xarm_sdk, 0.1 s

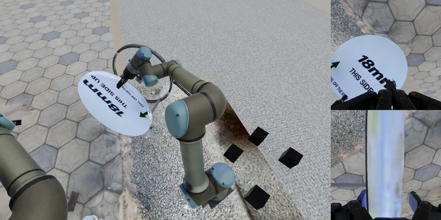R 762 -81 600, 43 42 -80, -59 80 10, 71. L 644 440 716, 46 -55 -70, 77 64 0, 1. Camera -69 118 1321, 53 -34 -77, -54 -84 0
right.set_servo_cartesian([762.2, -80.7, 599.5, 172.7, 36.5, -147.7])
right.set_gripper_position(692)
left.set_servo_cartesian([643.7, 439.6, 716.2, -179.9, 45.6, 130.1])
left.set_gripper_position(8)

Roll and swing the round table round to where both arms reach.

right.set_servo_cartesian([769.5, -79.4, 600.8, 172.4, 36.1, -148.4])
right.set_gripper_position(685)
left.set_servo_cartesian([643.9, 439.6, 716.2, -179.9, 45.6, 130.2])
left.set_gripper_position(4)
